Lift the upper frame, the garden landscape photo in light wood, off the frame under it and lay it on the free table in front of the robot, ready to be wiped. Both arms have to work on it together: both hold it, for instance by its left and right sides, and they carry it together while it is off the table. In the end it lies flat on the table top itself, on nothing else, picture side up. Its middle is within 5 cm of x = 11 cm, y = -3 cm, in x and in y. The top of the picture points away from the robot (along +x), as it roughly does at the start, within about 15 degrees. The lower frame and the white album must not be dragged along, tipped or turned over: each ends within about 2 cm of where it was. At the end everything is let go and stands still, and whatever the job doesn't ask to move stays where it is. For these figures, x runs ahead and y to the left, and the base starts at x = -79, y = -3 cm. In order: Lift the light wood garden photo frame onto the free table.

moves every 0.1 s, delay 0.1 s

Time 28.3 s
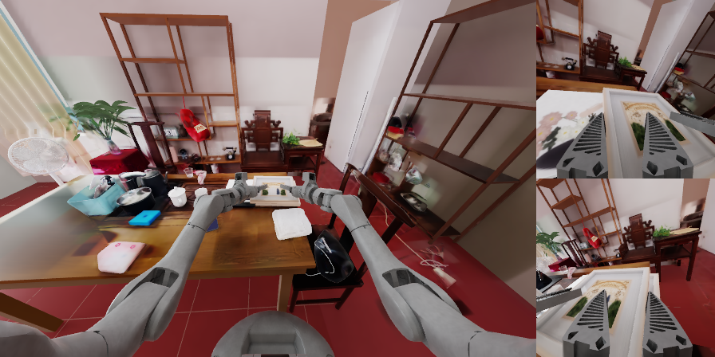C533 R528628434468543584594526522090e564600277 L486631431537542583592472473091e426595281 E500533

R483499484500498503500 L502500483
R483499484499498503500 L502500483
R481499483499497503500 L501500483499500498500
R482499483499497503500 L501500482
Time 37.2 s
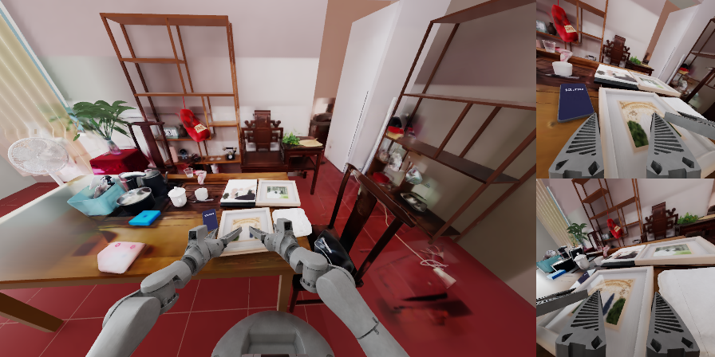C533 R490645375457542580590527535116e562608227 L454648369529540587594471481117e412595213 E500533

R502492499 L499493498
R503487500 L499488498
R505484501 L498486498
R505484501 L498487498
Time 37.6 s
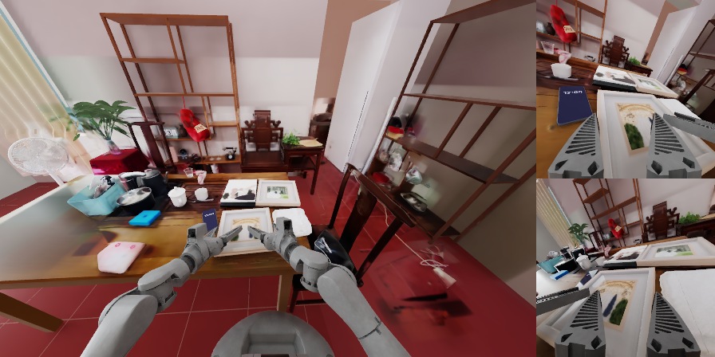C533 R489643374456542579589528535117e562608227 L454645369530540587594471481118e411594212 E500533

R506485499 L498487496
R506485498 L498487494
R506486497 L498488493
R507487495 L498489492
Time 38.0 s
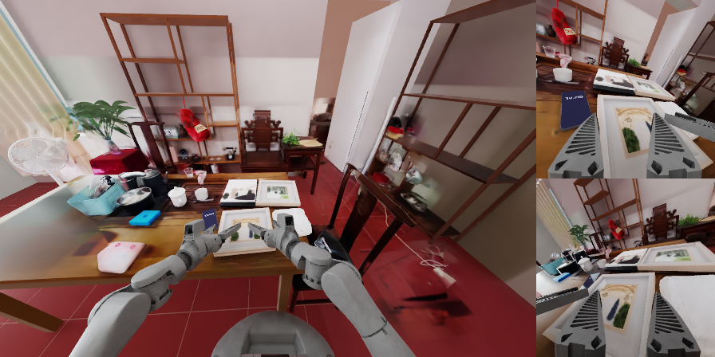C533 R490636374456542579589528535117e562608227 L453639368530540587594471481118e410593211 E500533

R508488493 L498490490
R508489492 L498490489
R508489492 L498490489
R508488492 L498490489
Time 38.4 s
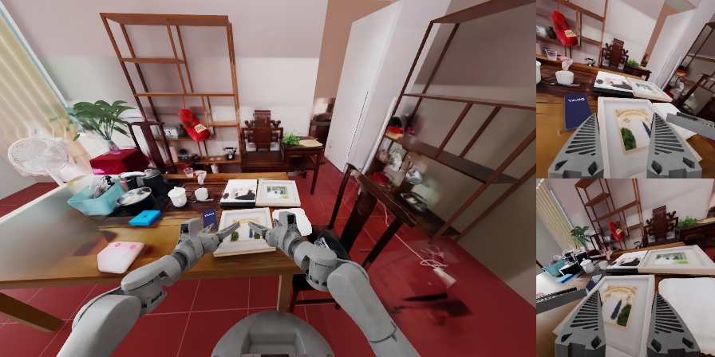C533 R491631371456542579589528535117e563608225 L453634364530540587594471481118e410591208 E500533

R508488492 L498490489
R507491494 L498493491
R505496498 L499497495
R504500500 L499500497
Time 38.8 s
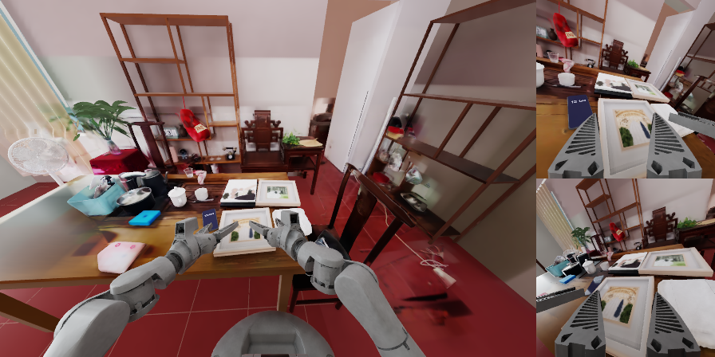C533 R492627368456542579589528535117e564607223 L452630361530540587594471481118e410590205 E500533

R504500501 L499501498
R504500501 L499501499
R504500501
R504500501
R503500501
R502500501
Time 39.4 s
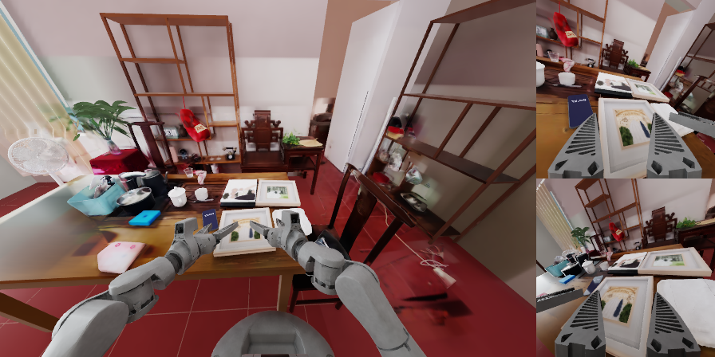C533 R493627368456542579590528534117e564607222 L452630361530540586594471481118e410589204 E500533

hold
hold
hold
hold
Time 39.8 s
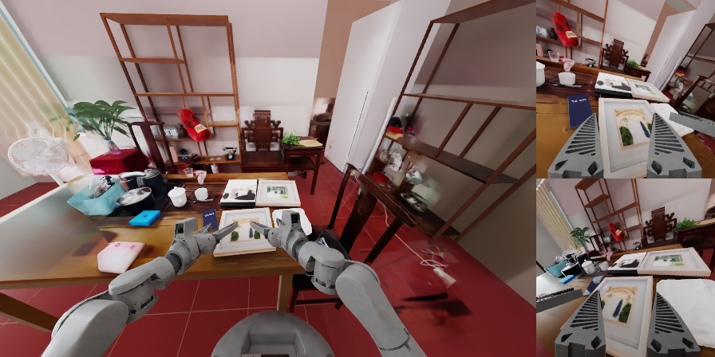C533 R493627368456542580590528534117e564607222 L452630361530540586594471481118e410589204 E500533

hold
hold
hold
hold
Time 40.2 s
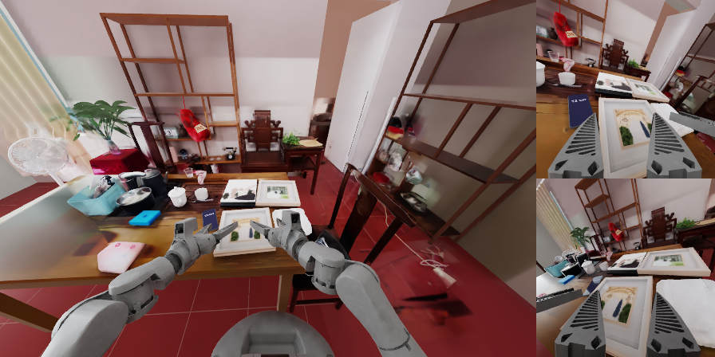C533 R493627368456542580590528534117e564607222 L452630361530540586594471481118e410589204 E500533

hold
hold
hold
hold
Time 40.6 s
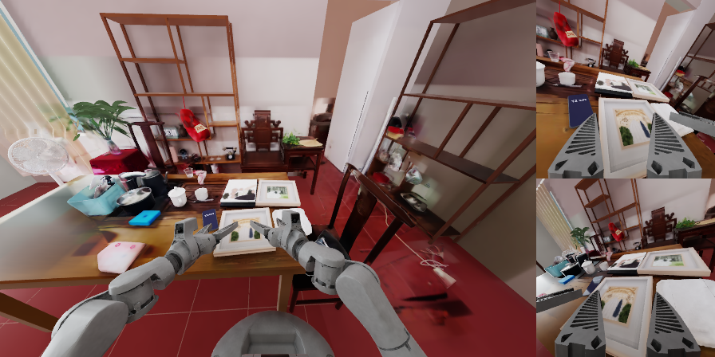C533 R493627368456542580590528534117e564607222 L452630361530540586594471481118e410589204 E500533

done
